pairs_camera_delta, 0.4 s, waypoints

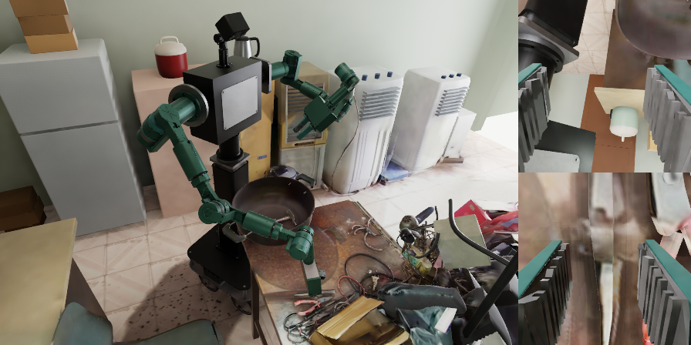R 191 426 1134, 16 81 57, 9 56 -82, 31. L 170 -172 1345, -69 62 37, 19 65 -73, 45. Base. Camera 1015, 0 -83 -56

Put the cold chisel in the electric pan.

R: position x=+4 y=+15 z=+10 rotation rx=+0.1 ry=+0.2 rz=-0.1 grip=-1 | L: position x=+0 y=+0 z=+0 grip=+1 | base forward=+0 left=+0 turn_left=+0.0
